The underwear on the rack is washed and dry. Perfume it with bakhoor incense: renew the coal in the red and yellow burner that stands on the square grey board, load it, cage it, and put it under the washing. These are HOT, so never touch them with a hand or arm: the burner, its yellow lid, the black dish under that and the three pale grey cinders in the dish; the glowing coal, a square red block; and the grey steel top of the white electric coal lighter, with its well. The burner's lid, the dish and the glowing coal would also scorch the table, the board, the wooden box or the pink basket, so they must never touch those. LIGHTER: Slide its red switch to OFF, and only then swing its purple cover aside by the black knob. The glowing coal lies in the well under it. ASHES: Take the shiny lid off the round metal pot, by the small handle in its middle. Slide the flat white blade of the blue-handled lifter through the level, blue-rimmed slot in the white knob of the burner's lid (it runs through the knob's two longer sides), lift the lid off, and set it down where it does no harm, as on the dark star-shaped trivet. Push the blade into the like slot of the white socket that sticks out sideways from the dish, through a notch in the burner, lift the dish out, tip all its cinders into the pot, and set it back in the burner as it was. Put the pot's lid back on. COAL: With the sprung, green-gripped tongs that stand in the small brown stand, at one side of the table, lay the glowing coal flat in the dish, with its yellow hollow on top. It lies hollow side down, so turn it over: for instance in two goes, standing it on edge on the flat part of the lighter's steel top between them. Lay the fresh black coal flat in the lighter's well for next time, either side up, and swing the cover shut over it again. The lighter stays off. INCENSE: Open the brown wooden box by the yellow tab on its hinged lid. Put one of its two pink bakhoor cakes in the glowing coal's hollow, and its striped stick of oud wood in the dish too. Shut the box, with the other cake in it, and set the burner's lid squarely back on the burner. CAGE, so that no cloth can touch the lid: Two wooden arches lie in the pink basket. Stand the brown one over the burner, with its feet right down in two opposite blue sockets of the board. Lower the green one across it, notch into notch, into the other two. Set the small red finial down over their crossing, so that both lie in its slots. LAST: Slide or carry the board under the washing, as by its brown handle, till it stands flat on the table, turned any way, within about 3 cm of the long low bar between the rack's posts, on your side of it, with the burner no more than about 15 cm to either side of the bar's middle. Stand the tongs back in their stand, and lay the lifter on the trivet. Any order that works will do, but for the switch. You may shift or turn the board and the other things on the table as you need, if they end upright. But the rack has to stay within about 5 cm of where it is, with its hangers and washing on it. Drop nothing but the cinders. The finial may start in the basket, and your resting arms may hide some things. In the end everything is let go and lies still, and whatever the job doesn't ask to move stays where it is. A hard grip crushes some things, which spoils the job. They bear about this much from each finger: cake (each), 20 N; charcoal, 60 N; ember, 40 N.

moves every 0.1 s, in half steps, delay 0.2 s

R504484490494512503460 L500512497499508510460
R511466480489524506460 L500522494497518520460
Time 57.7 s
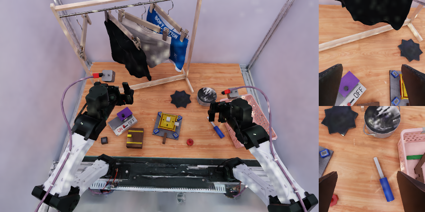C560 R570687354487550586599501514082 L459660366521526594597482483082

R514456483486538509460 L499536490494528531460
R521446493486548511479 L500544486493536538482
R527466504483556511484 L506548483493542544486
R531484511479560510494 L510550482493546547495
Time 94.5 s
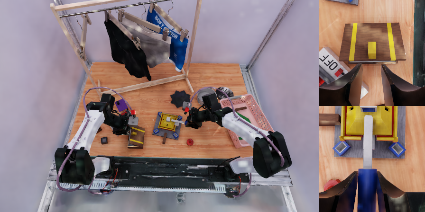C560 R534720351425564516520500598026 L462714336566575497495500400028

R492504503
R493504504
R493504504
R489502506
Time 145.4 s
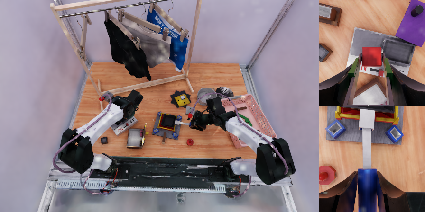C560 R541723351429567521517488598026 L440711356445576535555501584045

R497530503500494503490 L496490459474474449500
R497528503 L500490463476476448500
R496526504 L503490469477480446500
R496518504 L506492472480480446500
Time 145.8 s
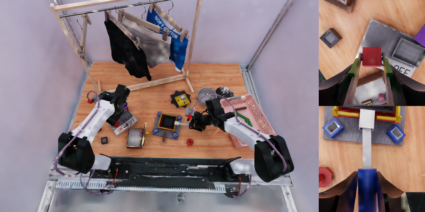C560 R541727351429567520516488598026 L435711352455587519541501591045

R496512504 L507494476482482445500
R497508503 L508496483484482445500
R499508501 L511496489486482443500
R497508500 L513498496489482441500
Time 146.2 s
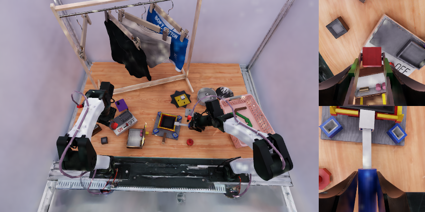C560 R540728351428567521516487598026 L431712349472596507526501597045

R499510499 L514498500491482441500
R499508499 L513498504494480441500
R501504499 L513496510497480441500
R500502497 L514496517500480441500
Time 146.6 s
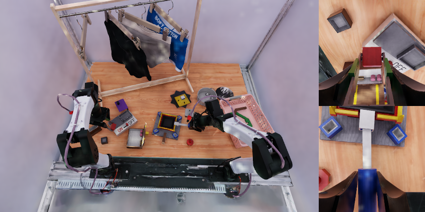C560 R540729351427566520515487598026 L426715349496600498510502599045

L514496523503480441500
L514496528507480439500
L513494533510480442500
L516488532513484453500
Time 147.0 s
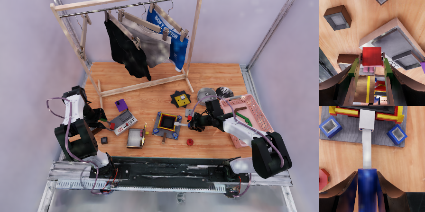C560 R540729351427566519515487598026 L423719349518598496497505600045

L518484538515488462500
L520482540515492467500
L518484538513492470500
L514486537511492472500
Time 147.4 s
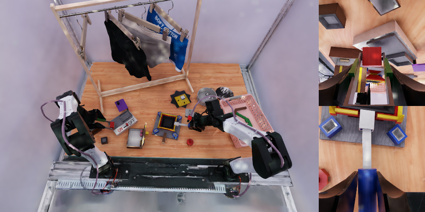C560 R540729351427566519515487598026 L423721351530595499491504599045

L510484535513490473500
L510482535513490473500
L513480533513490476500
L514478528513494479500
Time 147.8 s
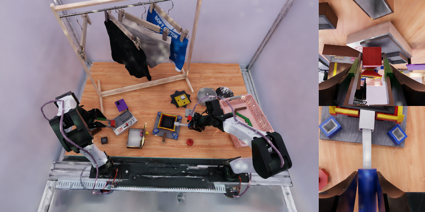C560 R540729351427566519515487598026 L422723354537593501487504599045

L517476525511496483500
L516474521510496484500
L517474520508498483500
L516474518508498483500
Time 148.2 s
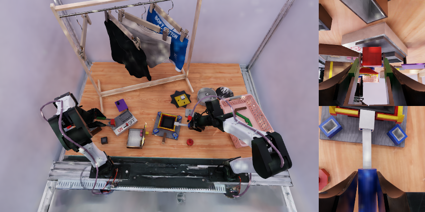C560 R540729351427566519515487598026 L422723355539592503486503599045

L516474518507498484500
L517476514506498486500
L517482506504498487500
L516488499501498490500
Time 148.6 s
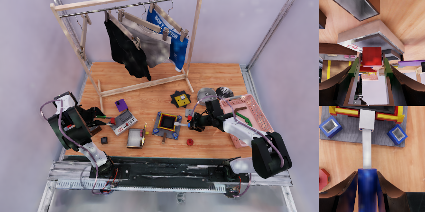C560 R540729351427566519515487598026 L422722357541591506485500599045

L510494496499498493500
L506496497
L503500497
hold
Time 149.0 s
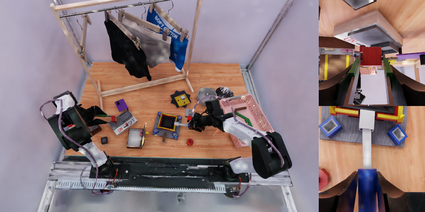C560 R540729351427566519515487598026 L424720357545589507485501599045

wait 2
R514502497 L499500499500498506500
R527502496 L499498499499498507500
R541504493 L499498499499498507500
R548504491 L499498499500498506500
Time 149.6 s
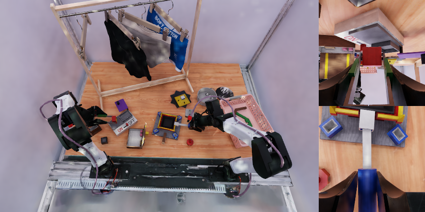C560 R541729351426565519515488598026 L424720357546589506484501599045

R547496496 L497506500501498507500
R545492497506498497490 L496514501503500508500
R533474507508506500490 L497520500501500507500
R521456516510512501490 L499524499501500507500
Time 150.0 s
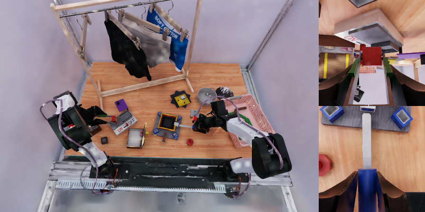C560 R549731349427567517517492598026 L424720357545589507483501599045

R501432530514526506490 L499526499500500506500
R494420542513540507490 L499528499500500506500
R490420555514552508490 L497522500500500506500
R489426568516558507490 L497518500
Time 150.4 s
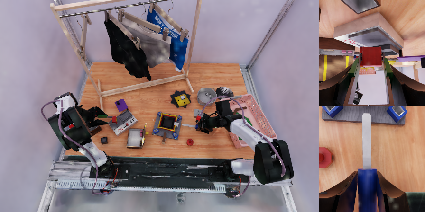C560 R549724349427564525526491596026 L424722357545589507483501599045

R492436576516564507490 L497516500
R495442582517568508490 L499514499
R496450583520572508490 L499514499
R497454585523574508490 L499512499
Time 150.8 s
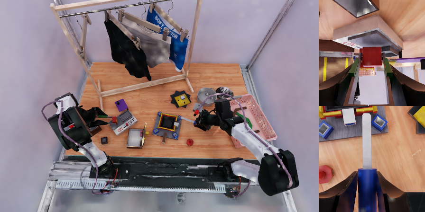C560 R546719354434562541546491588026 L424723357544589507483500599045

R499462586524574510490 L499508499
R500464591527576513490 L500504500
R502474595528578514490
R502484592528576514490
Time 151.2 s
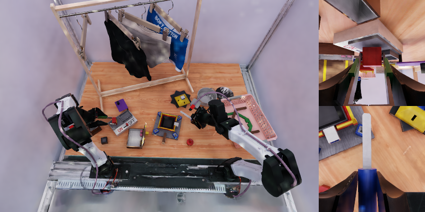C560 R544719358444561556565490576026 L423724357543590507483500599045

R506476582527562513490
R507470575530554513490
R509462571530546513490
R504466564530540513490
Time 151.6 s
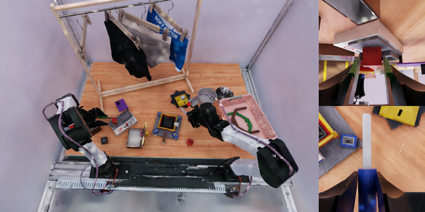C560 R543724364459560569581490557026 L424725357543590507483500599045

R504470555525536511490
R504470552527534510490
R503468551527532510490
R503468551527530510490
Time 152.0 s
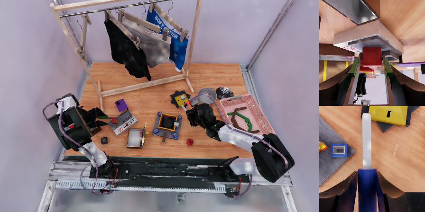C560 R542727367465558574586489549026 L424725357543590507483500599045

R504466549524528510490
R504460547524526510490
R504454544523522508490
R503452540524520507490
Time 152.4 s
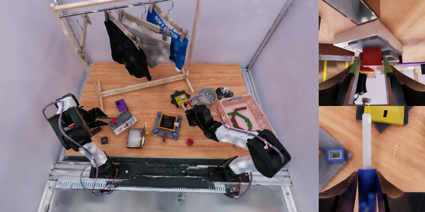C560 R542729368469557576589490545026 L424725357543590507483500599045

R504454538523518506490
R503454540523516506490
R504454538521516507490
R503456537521516507490
